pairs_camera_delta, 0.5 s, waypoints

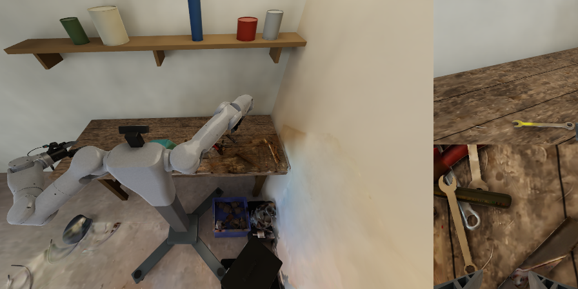R 112 -98 1187, -29 66 69, 12 -69 71, 26. L -833 2 976, 47 -48 74, 88 33 -34, 83. Camera 942, -2 -65 -76

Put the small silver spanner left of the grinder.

R: position x=+8 y=+31 z=-32 rotation rx=+4.5 ry=-15.7 rz=-5.5 grip=-2
